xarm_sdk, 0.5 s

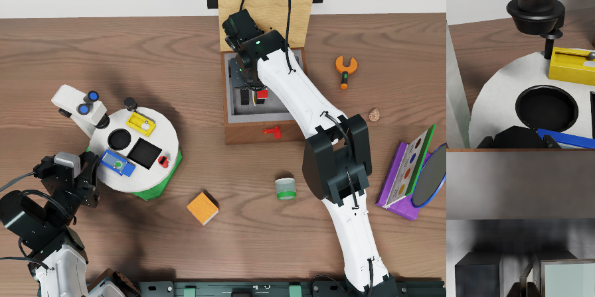R 508 -32 92, 35 -2 -94, 3 -100 4, 3. L 277 318 164, 93 -27 -26, -27 -96 0, 25. Camera 19 23 914, 35 2 -94, 0 -100 -2
right.set_servo_cartesian([507.9, -32.2, 92.2, 177.8, -20.6, 2.7])
right.set_gripper_position(28)
left.set_servo_cartesian([277.0, 317.9, 164.3, -179.6, -75.1, -16.3])
left.set_gripper_position(230)

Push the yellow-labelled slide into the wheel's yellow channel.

right.set_servo_cartesian([511.5, -29.8, 123.6, 179.2, -23.5, 2.5])
right.set_gripper_position(0)
left.set_servo_cartesian([277.0, 317.9, 164.3, -179.4, -75.1, -16.5])
left.set_gripper_position(192)
